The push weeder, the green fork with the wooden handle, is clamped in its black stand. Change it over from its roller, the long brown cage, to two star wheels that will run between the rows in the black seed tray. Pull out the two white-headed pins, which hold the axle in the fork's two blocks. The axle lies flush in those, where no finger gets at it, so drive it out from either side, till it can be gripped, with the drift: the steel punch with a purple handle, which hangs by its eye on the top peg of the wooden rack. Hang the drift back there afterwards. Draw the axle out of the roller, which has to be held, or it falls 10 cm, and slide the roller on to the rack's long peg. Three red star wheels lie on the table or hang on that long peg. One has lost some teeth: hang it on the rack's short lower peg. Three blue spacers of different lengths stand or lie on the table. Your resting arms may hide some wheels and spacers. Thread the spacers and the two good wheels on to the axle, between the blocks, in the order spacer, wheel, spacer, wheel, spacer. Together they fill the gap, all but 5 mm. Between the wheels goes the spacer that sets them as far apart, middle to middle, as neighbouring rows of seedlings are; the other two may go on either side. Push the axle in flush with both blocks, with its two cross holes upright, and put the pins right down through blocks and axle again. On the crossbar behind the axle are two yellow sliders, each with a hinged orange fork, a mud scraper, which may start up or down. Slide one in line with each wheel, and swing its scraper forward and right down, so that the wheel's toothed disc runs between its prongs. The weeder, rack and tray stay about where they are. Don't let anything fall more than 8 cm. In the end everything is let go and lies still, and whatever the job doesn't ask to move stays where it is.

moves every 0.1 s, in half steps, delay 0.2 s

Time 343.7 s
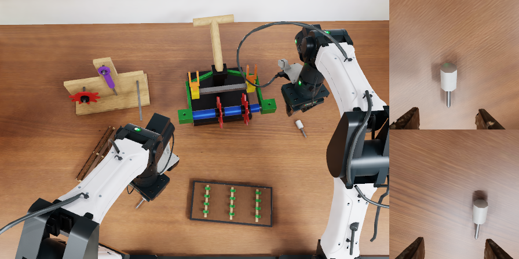C568 R566703345498599483594507533038 L465706292488598484579500438037

R531510495496502489500
R528502498498502490500
R524500500499502492500
R524500500499502492500
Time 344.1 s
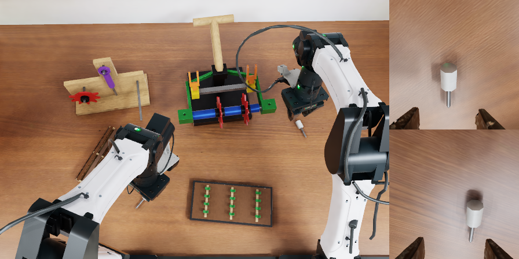C568 R568706344502598479594505534038 L465706292488598484579500438037

R524500500499502492500
R523500498499502492500
R523500498499502492500
R523500498499502492500
R521500500499502492500
R521500500499502492500
R521500500499502492500
R521500500498502493500
R521500500498502493500
R519500503500502494500
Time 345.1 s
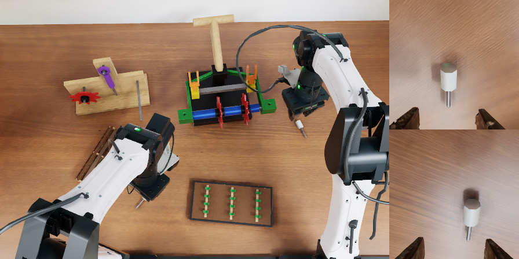C568 R569706344503598479594504534038 L465706292488598484579500438037

R516500503
R516500503
R513498503
R510498504
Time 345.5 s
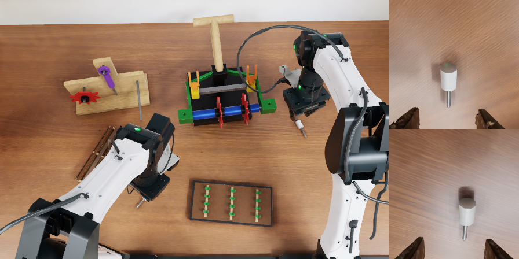C568 R570707344505598479594503533038 L465706292488598484579500438037

R509498502
R507498504
R509498502
R507498504
R507498504
R507498504
R507498504
R507498504
R507498504
R506496502
R505496504
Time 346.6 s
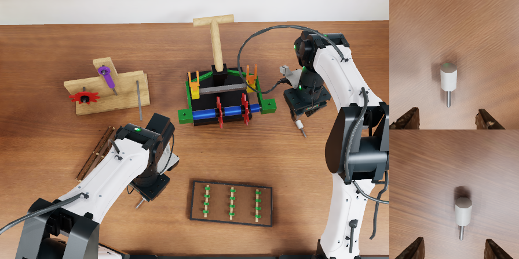C568 R571707344505598479594502533038 L465706292488598484579500438037

R503496503
R503496503
R503496503
R503496503
R503496503
R503496503
R502496504
R500496503
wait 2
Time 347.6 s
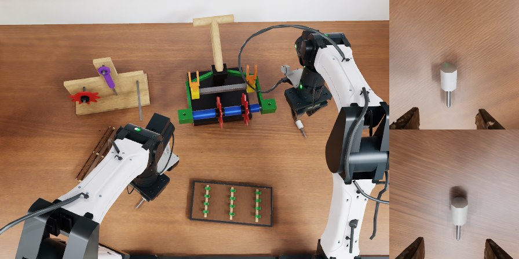C568 R571707345506598479594501533038 L465706292488598484579500438037

hold
R501506498 L500506500
R504510498 L500512500
R505524497 L497524500
R507536495 L495534496
R505534488 L495528490
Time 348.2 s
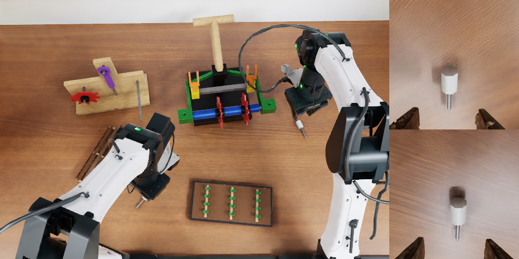C568 R572707345506598480594501533038 L465707293488598485579500438037

R503534484 L494526489
R503534487 L494526492
R503536487 L494528492
R502534486 L492526491
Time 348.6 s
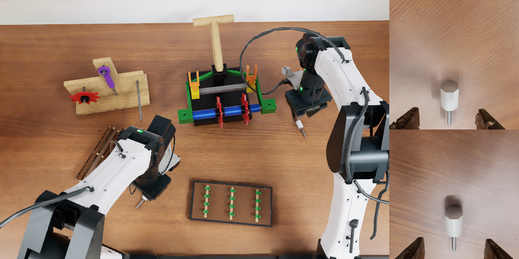C568 R572711345506598481595501532038 L466711293489598485579500438037

R502532486 L492524491
R502532486 L492522491
R501530487 L492520491
R501526487 L494518489
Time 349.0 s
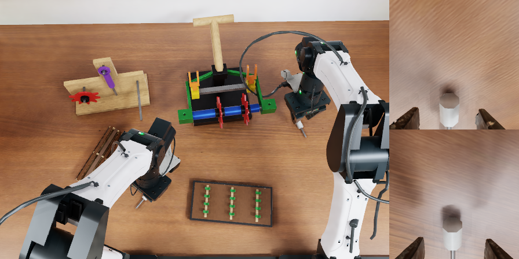C568 R573713345506598480595501532038 L465714293489598485579500438037

R501524487 L495516490
R501520487 L495512490
R501518487 L494508492
R502516489 L494506492
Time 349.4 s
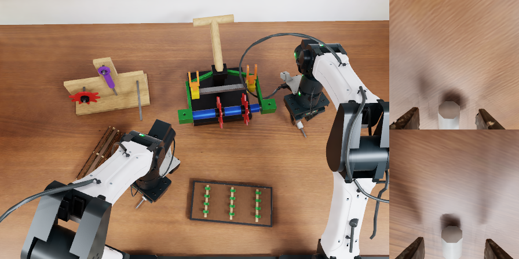C568 R573715344506598480595501532038 L465716293489598485579500439037

R501514490 L495506493
R501514490 L494506492
R499516489 L495506493
R501514490 L494506492
R501514490 L494506492
R499514489 L495506493
R499514489 L495506493
R501514490 L495506493
R501514490 L495506493
R501514490 L495506493
R501514490 L495504493
R501514490 L497502495
R501512490
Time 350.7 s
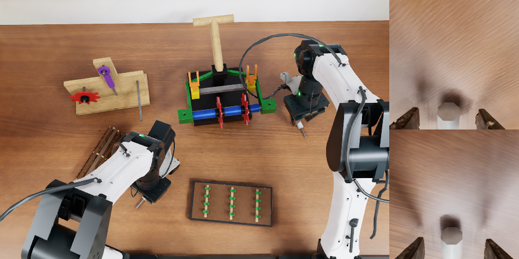C568 R573716344506598480595501532038 L465717292488598484579499439037

R500508494
R500504497
hold
hold
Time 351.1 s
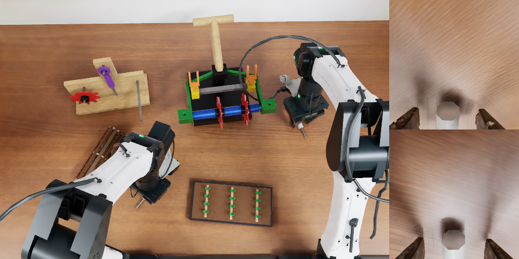C568 R573717343506597479595501532038 L465717292488598484579499439037

hold
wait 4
R500498500500500500493 L499500502500500500493
R500498500500500500493 L500500500500500500493
R500498500500500500486 L500500500502500501486
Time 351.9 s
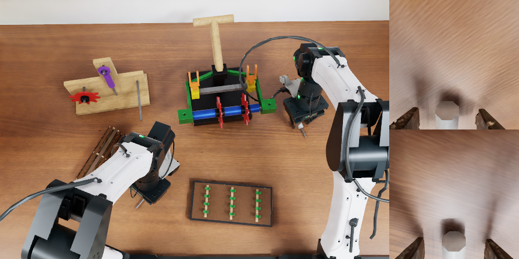C568 R573718343506597478594502533037 L465717292488598483579499438035

R500498500500500500486 L500500500502500501486
R500498500500500500486 L502500501502500501486
R500498500500500500488 L500498503503500500489
R500498500500500500490 L500498503503500500491
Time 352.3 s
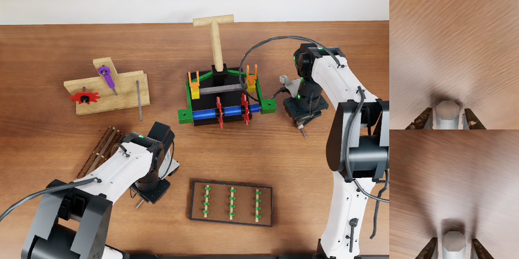C568 R573718343506597478594502533018 L464717291488598483579499438017

R499498502501500498492 L502498501502500501492
R499498502503500500495 L502498501502500501495
R500498500500500500495 L500498503503500500495
R498490499 L500490503
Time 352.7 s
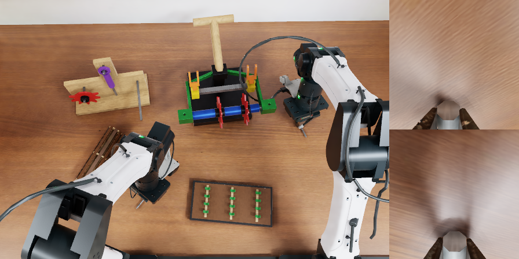C568 R573718343506597478594501533013 L464717291488598483579499438013

R497480500 L502480501
R497456503 L503458503
R499432504504500501490 L502438507
R498422517516498506490 L510426522515502492490
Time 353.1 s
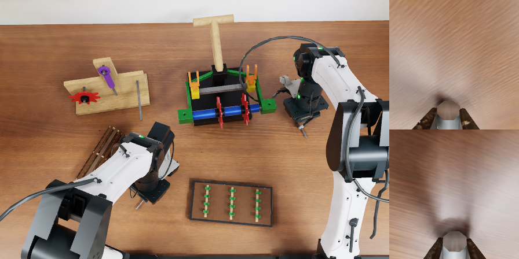C568 R573717342506597477594502533013 L464717290487598482579499438013

R499420523525496511490 L516424533524502484490
R496424523535490520490 L519436533529504475490
R492432522543486527490 L519446533533504468490
R487446512542482534490 L523454525534506464490
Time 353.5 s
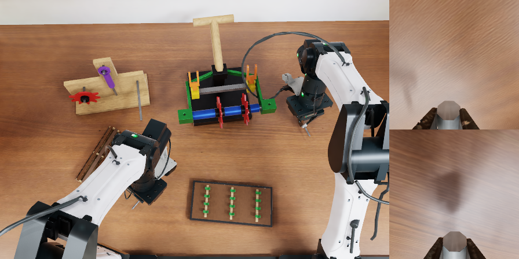C568 R574712342505598479594502534013 L463708290489598486578500438013

R481458507539480537490 L525464517531508461490
R478462504539478537490 L526470507529510461490
R473458506541476538490 L529468509530512460490
R471448506542474540490 L535452520533510459490
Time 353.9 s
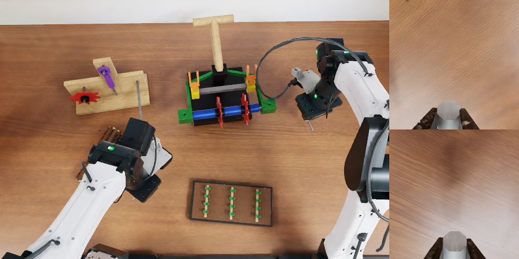C568 R575708345493600500591506541013 L465701295505600506578500437013

R467440508547474541490 L543438532534510458490
R459418507547474541490 L551420547537508458490
R451398502547474541490 L558404558538506459490
R444376504551476542490 L561388569541504459490
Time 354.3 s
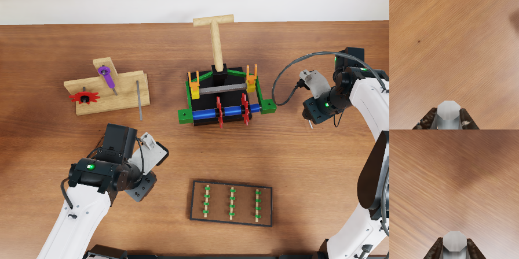C568 R574705345474595520585512552013 L468694301525593527576498435013

R439362503551478542490 L562372581544500459490
R438358499551478542490 L561368579542498457490
R437358496551478542490 L560370574541498456490
R437362490548478542490 L558384567540500458490
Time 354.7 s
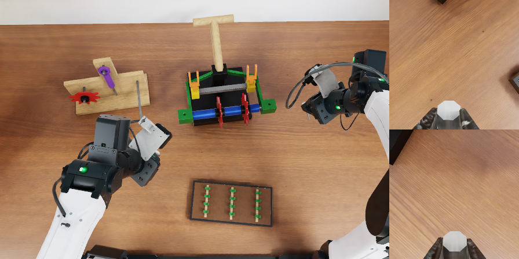C568 R569689347457582538578512562013 L475680314539579547575502434013

R437364487548476542490 L557400560538502456490
R429378484547476544490 L552424550537504458490
R426390478544476544490 L549452538531506458490
R417416470540476545490 L546486527523508462490
